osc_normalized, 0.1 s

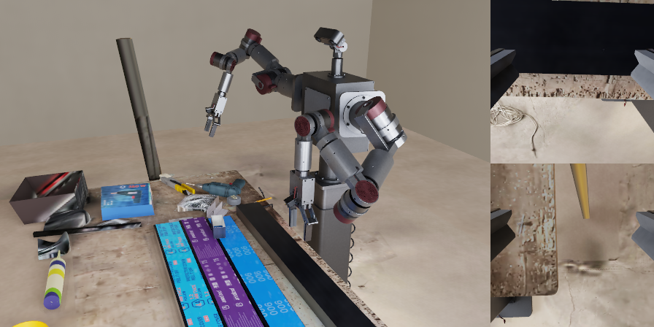R 330 -509 187, 34 -2 -94, -4 -100 1, 82. L 318 470 141, 0 -1 -100, 3 -100 1, 82. Camera 938 1678 865, -32 -88 -34, -94 34 0

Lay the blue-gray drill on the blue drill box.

[0.013, 0.117, -0.017, 0.037, 0.011, -0.024, -0.99, 0.000, 0.000, 0.000, 0.000, 0.000, 0.000, -0.98]
